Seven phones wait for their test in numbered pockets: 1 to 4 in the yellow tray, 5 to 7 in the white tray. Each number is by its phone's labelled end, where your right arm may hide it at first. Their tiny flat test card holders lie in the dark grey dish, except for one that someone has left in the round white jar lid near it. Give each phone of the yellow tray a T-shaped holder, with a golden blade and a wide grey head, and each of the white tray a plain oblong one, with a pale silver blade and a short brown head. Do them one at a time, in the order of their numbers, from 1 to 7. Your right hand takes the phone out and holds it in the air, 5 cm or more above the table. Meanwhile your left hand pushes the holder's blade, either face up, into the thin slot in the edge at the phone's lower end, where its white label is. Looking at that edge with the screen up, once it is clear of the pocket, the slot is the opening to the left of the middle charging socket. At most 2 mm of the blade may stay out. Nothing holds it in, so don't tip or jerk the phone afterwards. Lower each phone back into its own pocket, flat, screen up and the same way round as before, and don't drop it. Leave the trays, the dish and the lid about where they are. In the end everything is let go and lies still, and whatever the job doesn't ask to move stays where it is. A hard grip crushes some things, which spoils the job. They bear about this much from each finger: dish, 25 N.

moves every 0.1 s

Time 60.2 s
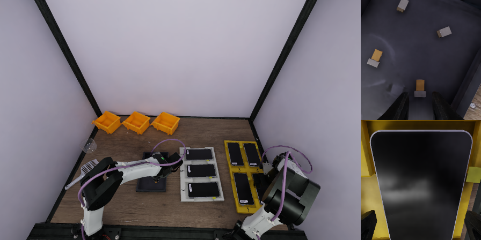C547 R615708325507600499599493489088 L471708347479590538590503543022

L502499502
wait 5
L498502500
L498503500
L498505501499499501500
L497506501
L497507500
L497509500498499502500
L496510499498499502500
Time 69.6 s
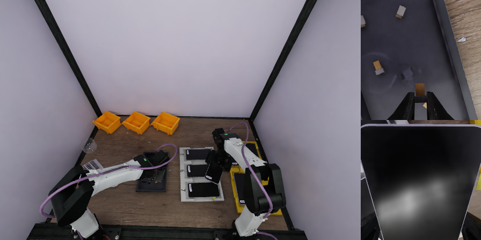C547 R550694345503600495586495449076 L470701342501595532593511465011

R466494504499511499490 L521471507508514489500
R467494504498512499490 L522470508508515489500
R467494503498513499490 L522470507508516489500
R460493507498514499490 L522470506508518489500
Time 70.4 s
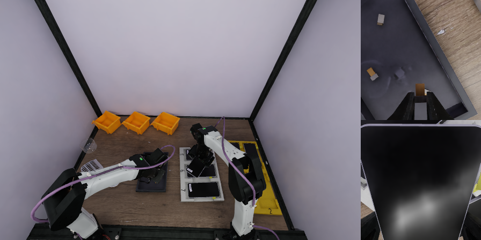C547 R528692351502600494576495435076 L472698340510595529583508445011

R469494503499510498490 L519471506507515490500
R470495500498510498490 L520470506507516490500
R477495497498510497490 L521470507507516490500
R476493501498510498490 L521469507508516490500
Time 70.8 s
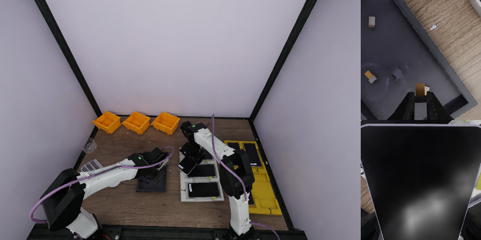C547 R519692354502600494572494431076 L472698340513596526578507437011

R480495500499508498490 L522468509508515489500
R482495497498507498490 L524466511509512488500
R487495495498506497490 L526465513509510488500
R488495496498506497490 L527464515509508488500
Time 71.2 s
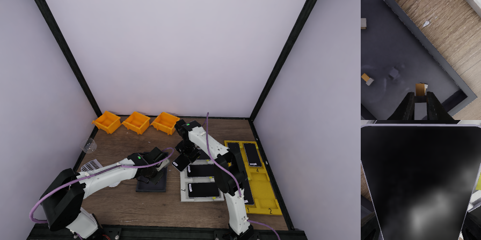C547 R511691357501600494567496426076 L473698339514596523571506430011

R489496496498505497490 L528463516509507488500
R491496494498504497490 L529464517509507488500
R494496494498504497490 L527468515509506488500
R495496494499503498490 L526471515508506489500
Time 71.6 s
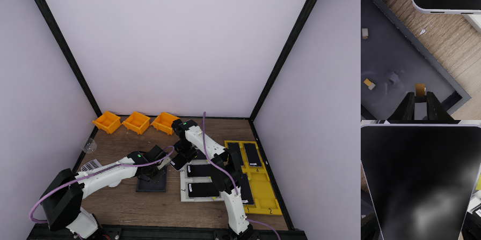C547 R508691357501600494565495424076 L475695340517596524570506429011

R494496495499503498490 L526473516508505490500
R494496495499503498490 L527473517508505490500
R494496495499502498490 L526472517508504489500
R497497493499502498490 L524472515508504489500
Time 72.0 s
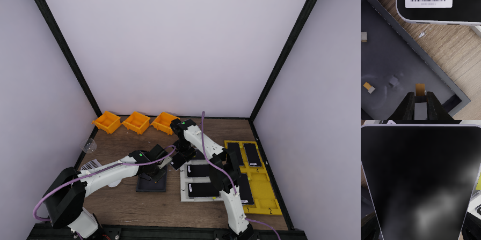C547 R507691358500600494564495423076 L476696340517596523569506428011

R499496492499501497490 L523472513508504489500
R500496493 L523472514509504489500
R500496493 L523472514509504489500
R500496494 L521474513508504490500
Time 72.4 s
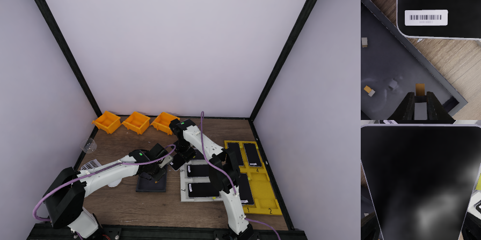C547 R506691357501600493563494423076 L478694342520595525569505427011

R501498497 L518478511507503491500
R502498499 L512484507506502494500
R502498501 L507489503504501496500
R501498502 L503494501502500498500
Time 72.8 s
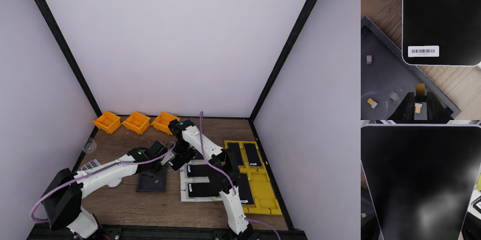C547 R506691356503600492563492423076 L481689344526592529567504426011

hold
L498502500
L498503499
L498503499
L499503499
L499503499
L499503499
L499502499
L498502499
L499502499
L499502499
L499502499
L498502499
L499502499
L499502499
